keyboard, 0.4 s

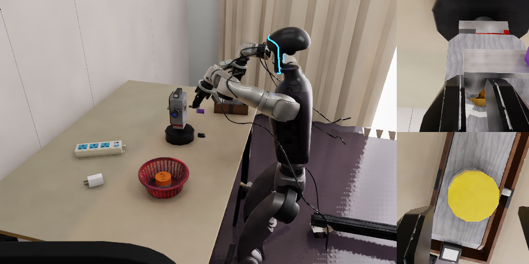R 165 616 1474, -26 97 -3, -9 0 100, 53. L -17 600 1224, -47 87 14, -22 4 -97, 13. Camera 756, 0 51 86, 100 0 0

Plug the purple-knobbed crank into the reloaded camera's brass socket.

L> a6 f6 s6 i1 q1 x13
